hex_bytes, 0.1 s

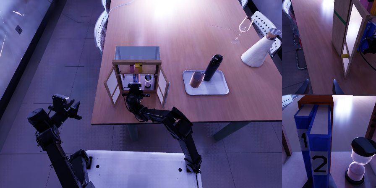R -44 831 548, 5 18 98, 100 1 -5, 14. L -336 668 349, 32 34 89, 94 1 -34, 27. Camera 962, -2 86 51, 100 2 0

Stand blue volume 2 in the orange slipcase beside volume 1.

7F18047FE80B8057F7AED800800800800800800AC8
